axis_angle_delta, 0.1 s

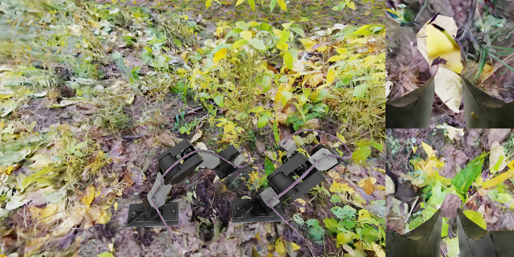R 164 -363 446, 47 43 -77, 67 -74 0, 17. L 186 -100 314, 13 -35 -93, -89 -45 4, 32. Camera -177 37 1361, 53 0 -85, -4 -100 -3

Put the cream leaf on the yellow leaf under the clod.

right rotation: 0.07 -0.99 0.12 0.1; gripper: 1.5
left position: 0.2 -0.2 0.4; rotation: -0.90 -0.43 0.04 0.9; gripper: 2.8
